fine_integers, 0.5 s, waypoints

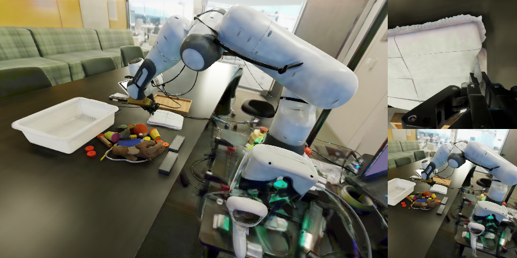R 656 -307 48, -8 -34 -94, 99 4 -10, 9. Camera 197 566 560, 17 -84 -52, -95 -28 15
65599,-30657,4848,20080,21303,-4589,927

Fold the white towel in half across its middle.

66325,-30658,3947,19947,21270,-4388,30
